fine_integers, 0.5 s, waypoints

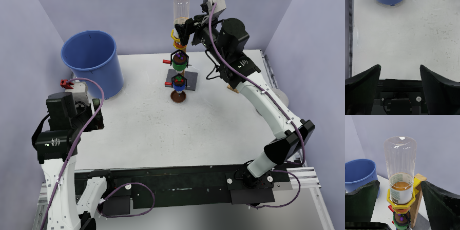R 432 -43 494, 85 51 15, 52 -86 0, 75. L 195 308 298, 76 2 -65, 2 -100 -1, 67. Camera -158 35 957, 47 -2 -88, -5 -100 0
43236,-4308,49429,-17499,-4840,-20374,7481,19549,30825,29812,-28399,-251,-13050,6740

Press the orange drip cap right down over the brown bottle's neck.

41537,-5322,47723,-17748,-4885,-20183,7534,19550,30819,29802,-28404,-248,-13048,6812
